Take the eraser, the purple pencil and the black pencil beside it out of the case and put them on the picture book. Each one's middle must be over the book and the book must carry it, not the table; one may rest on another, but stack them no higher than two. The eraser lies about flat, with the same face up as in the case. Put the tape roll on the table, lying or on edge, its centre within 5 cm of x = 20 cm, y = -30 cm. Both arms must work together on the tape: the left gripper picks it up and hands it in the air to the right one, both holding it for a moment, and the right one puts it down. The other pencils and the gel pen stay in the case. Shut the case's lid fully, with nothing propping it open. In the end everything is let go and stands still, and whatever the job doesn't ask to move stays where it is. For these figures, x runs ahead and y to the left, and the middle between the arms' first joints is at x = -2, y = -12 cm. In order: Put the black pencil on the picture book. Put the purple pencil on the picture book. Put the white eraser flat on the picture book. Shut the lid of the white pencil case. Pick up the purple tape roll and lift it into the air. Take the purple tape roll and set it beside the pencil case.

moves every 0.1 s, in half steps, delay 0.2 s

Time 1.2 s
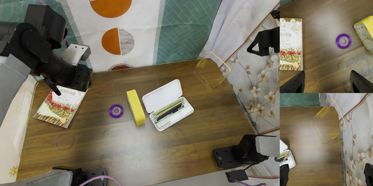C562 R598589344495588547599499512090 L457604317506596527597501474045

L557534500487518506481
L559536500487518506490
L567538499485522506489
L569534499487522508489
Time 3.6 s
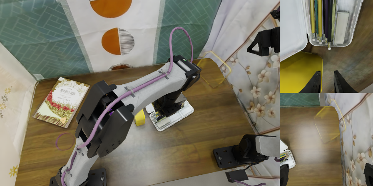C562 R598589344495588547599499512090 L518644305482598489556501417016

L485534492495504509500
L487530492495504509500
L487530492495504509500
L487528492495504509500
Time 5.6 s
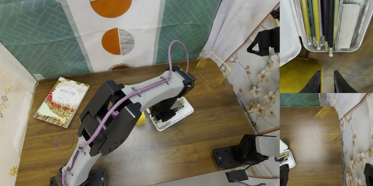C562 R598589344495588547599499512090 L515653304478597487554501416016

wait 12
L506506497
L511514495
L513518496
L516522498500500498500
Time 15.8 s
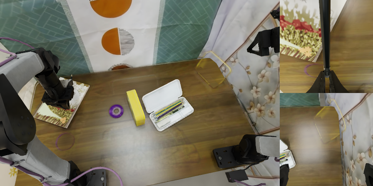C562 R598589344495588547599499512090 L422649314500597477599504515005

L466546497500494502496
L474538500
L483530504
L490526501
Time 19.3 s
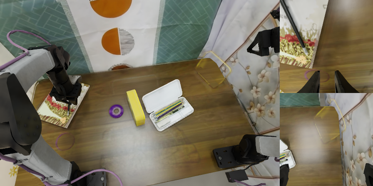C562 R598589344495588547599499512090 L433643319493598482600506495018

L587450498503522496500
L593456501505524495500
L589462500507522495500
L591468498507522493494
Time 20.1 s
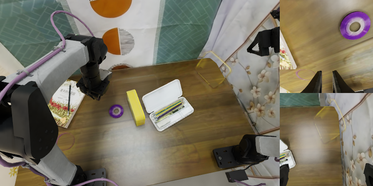C562 R598589344495588547599499512090 L460636320489598486593505464013

L594488493505522493500
L596490491503522492500
L598494491503522492500
L600494492503524492500
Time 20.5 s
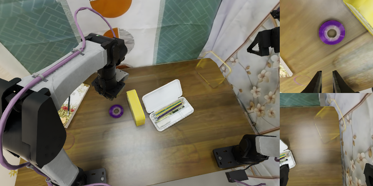C562 R598589344495588547599499512090 L474635318489599490587505451013

L572494492503516492500
L572494490503516492500
L578494489503518492500
L594496489503522490500
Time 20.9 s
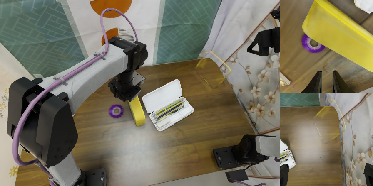C562 R598589344495588547599499512090 L486635316489599492580504440013

L580496489503518492500
L577498484501518492500
L579498483501520490500
L592498478503524490500
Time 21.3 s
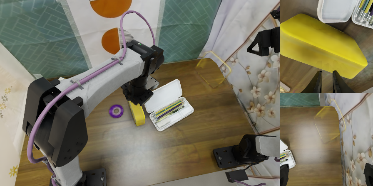C562 R598589344495588547599499512090 L497636313489599494572504430013

L577498480501520490500
L580506479501520490500
L581514481501520490500
L592520480503524490500
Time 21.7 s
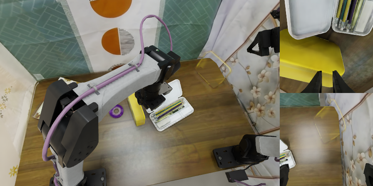C562 R598589344495588547599499512090 L508637310490599496563503422013

L573514484503520490500
L554534489501514490500
L533550498501506490500
L524560501501504492500
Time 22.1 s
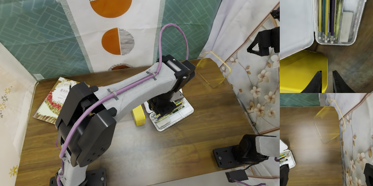C562 R598589344495588547599499512090 L518641306491600498554503416013

L518568499499502494500
L520558501501502494500
L520548503501502492500
L518540500501502492500
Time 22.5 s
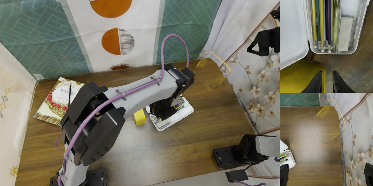C562 R598589344495588547599499512090 L518650306491600498554503416013

L516536500501502492500
L514530498501502494500
L514526498499500494500
L512524498
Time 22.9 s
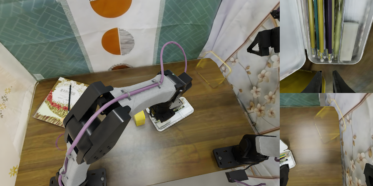C562 R598589344495588547599499512090 L518656307492600498554503416013

L511524495
L511526493
L511520493
L511514495
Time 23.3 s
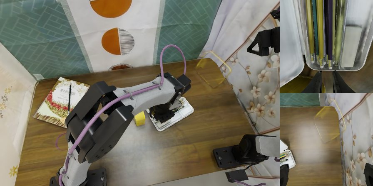C562 R598589344495588547599499512090 L518659307493600499554503416013

L511508493
L509506493
L509506493
L507506493
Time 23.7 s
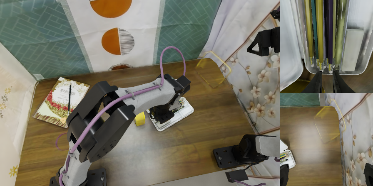C562 R598589344495588547599499512090 L519660307493600499554503416013

L507506493
L505504495
L503504496
hold
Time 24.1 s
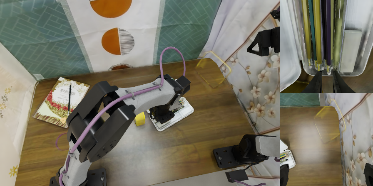C562 R598589344495588547599499512090 L519660307494600498554501416013

hold
hold
hold
L502504498502502500500
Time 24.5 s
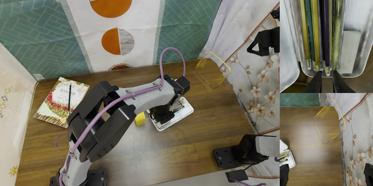C562 R598589344495588547599499512090 L519661306495600498554501416013

L505508497
L504508499
L506504499
L504502501
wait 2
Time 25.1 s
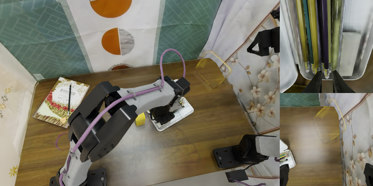C562 R598589344495588547599499512090 L520662306495600498554501416013

L502506500
L502512500
L500512500
L498514500
L500514502
L500514502
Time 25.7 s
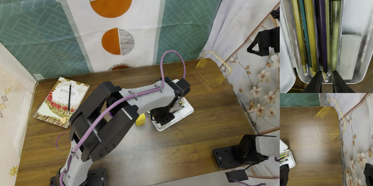C562 R598589344495588547599499512090 L520663306495600498553501415013

L500514502
L498508500
L496508499
L494508497
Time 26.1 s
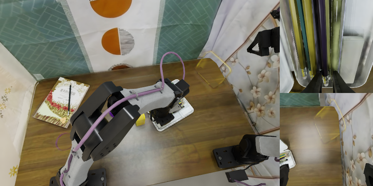C562 R598589344495588547599499512090 L520665306495600498553501415013

L494508497
L494508497500500502487
L494508497500500502487
L494508501
L492508501
L492508501
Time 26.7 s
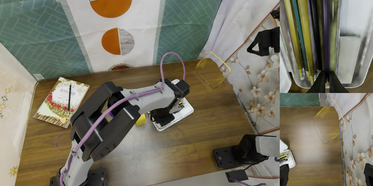C562 R598589344495588547599499512090 L520665305496600497553500415005

L492508501
L492506501
L492506501
L492506501
L492506501
L492508501
L492508501
L492508501
L494498501
L495490503
L495476503
L497462506
L497432506
L499404508
L499378508
L495360505
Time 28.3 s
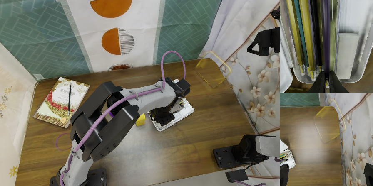C562 R598589344495588547599499512090 L520661305494600496553499415005

L492352503
L486354498
L459364504502492502496
L432372509499484504496
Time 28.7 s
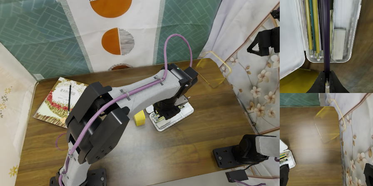C562 R598589344495588547599499512090 L523644307496600498553500415005

L409402516499478504496
L395426526502472502496
L393446526502472502496
L419464515502480502496
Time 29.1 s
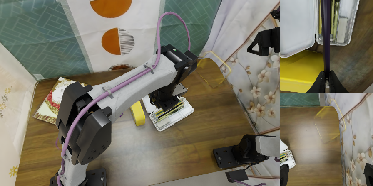C562 R598589344495588547599499512090 L514631311496600496560500420005

L425470514502480500496
L421472517504478501496
L410468522506474499496
L429466520508478497496
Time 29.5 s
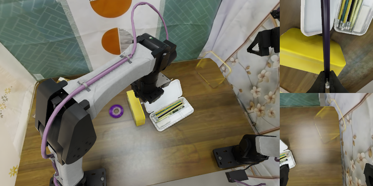C562 R598589344495588547599499512090 L502630314494600493569499428005

L429468518508480497496
L425472518508480497496
L412474520506476499496
L431474519508480499496
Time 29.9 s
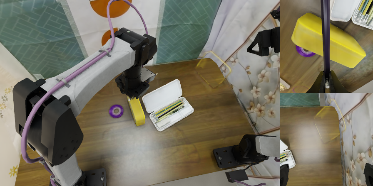C562 R598589344495588547599499512090 L491629317495600493578499437005

L431474517508482497496
L426476510508482499496
L416476511508480499496
L405474513508476499496
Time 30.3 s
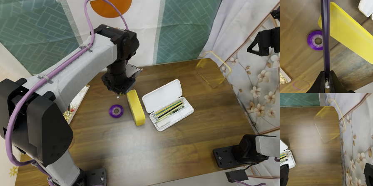C562 R598589344495588547599499512090 L479629320495600492585500447005

L406474511510476499496
L412478508508478499496
L411478504508478499496
L411478504508478499496
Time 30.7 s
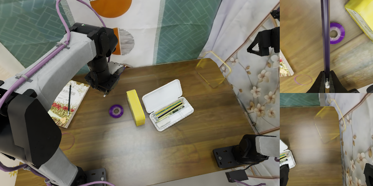C562 R598589344495588547599499512090 L464628322497600491592500461005

L413478500508480499496
L413482498510480501496
L414486494510480501496
L418488495508480501496
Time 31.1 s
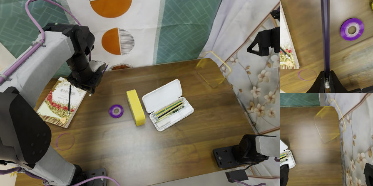C562 R598589344495588547599499512090 L450628323498600491597499475005

L418498495508480501496
L418508493510480503496
L417520490508480503496
L442506496510486503496
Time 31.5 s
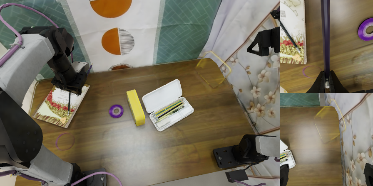C562 R598589344495588547599499512090 L437631321500600491599499488005

L445510501512488504496
L444522498512486504496
L432536493510484503496
L442524496510486503496
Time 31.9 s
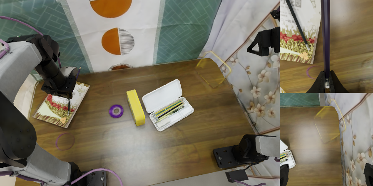C562 R598589344495588547599499512090 L428636320501600491600499497005

L443526502509486505496
L441536502507486505496
L434552495505484505496
L444544494504486503496
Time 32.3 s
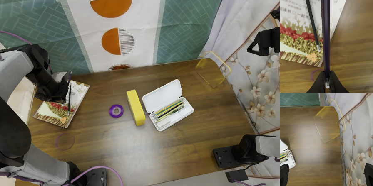C562 R598589344495588547599499512090 L420642318501600493600500507005

L452544497505490505496
L459542504507492505496
L459544502505492505496
L462540501504494503496
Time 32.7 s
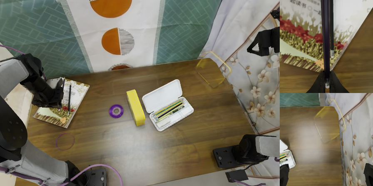C562 R598589344495588547599499512090 L413651316502600493599499515005

L471534502503496505496
L481526503505500505496
L487522504
L489518505
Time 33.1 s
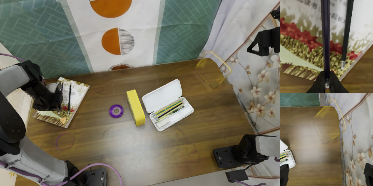C562 R598589344495588547599499512090 L410658315502600493598499518005

L489516505
L490514503
L490514501
L490516501
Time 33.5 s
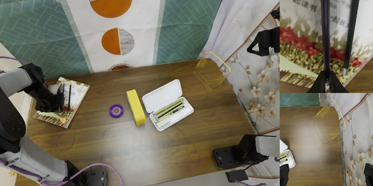C562 R598589344495588547599499512090 L409661316501600494598500518005

L490510499
L490504499
L490498499
L490498499
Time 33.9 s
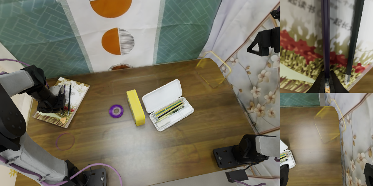C562 R598589344495588547599499512090 L409663316501600494598500518005

L492498499
L492498499
L494498497
L496498497
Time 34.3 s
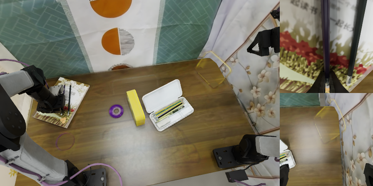C562 R598589344495588547599499512090 L409663316501600495598500518005

hold
hold
hold
L500496502
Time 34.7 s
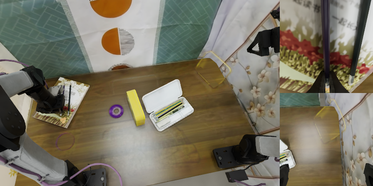C562 R598589344495588547599499512090 L408663315500600494598501518005

L500496502
hold
hold
hold
L500496502
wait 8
L500496502500500500514
L500496502500500500506
L500494502500500500512
L500492502500500500505
L503462505500498500505
L507434505
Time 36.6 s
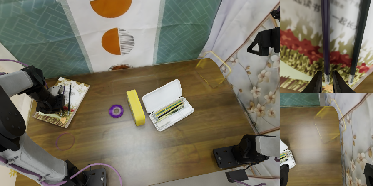C562 R598589344495588547599499512090 L408663315500600494598501518018

L539416511500496500500
L571412512500492500500
L602424508496490497500
L610434505492486497500
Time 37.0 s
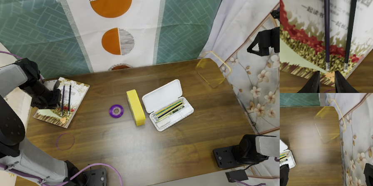C562 R598589344495588547599499512090 L411650319498600498598503518018

L598448504492482497505
L589456502492480497505
L569470497494482497500
L569474497494482497509
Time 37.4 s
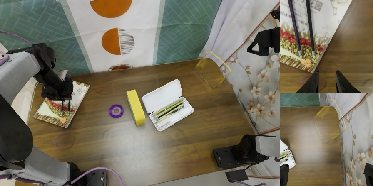C562 R598589344495588547599499512090 L427640322498600497598503519022

L575476498496482499509
L566480501498486500505
L572484502498486500513
L574488502498484498512
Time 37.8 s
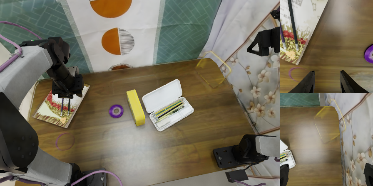C562 R598589344495588547599499512090 L439636323498600496597503523031

L562492503498484498506
L571498500498486498515
L575502498498484500515
L565504499498486500508
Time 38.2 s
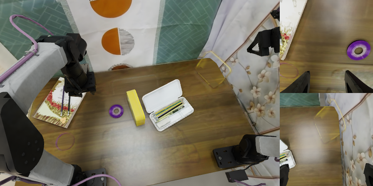C562 R598589344495588547599499512090 L449634323497600497596503527050

L573506500498486500511
L575508498498484500511
L565512499496484499506
L573516496494486499507
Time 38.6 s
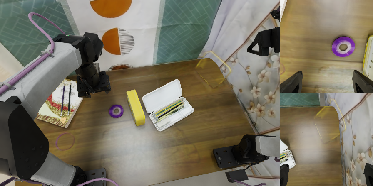C562 R598589344495588547599499512090 L461632323498600498595503530068

L575518494494484501507
L568520493492486501500
L574520488494486501500
L575520486494484501500
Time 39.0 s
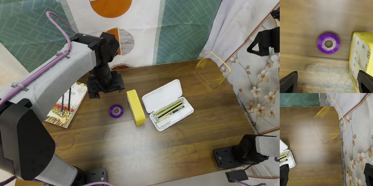C562 R598589344495588547599499512090 L473632322498600499595502533075

L568520487494484501500
L575520486494486501500
L577520484494484501500
L571520484494486503500
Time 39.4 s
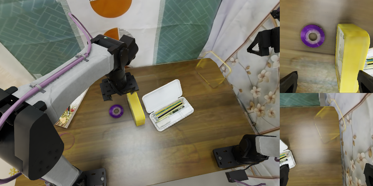C562 R598589344495588547599499512090 L484632321499600500593501536075

L578522478492486503500
L578524476492484503500
L572526476492484503500
L575528470494484503500
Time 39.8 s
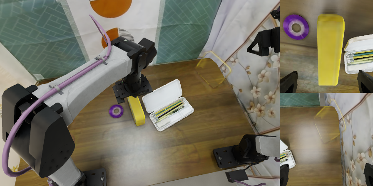C562 R598589344495588547599499512090 L497632318499600500592501539075

L575528468493484505500
L575526470493484505500
L577528468493484505500
L575532466493484505500
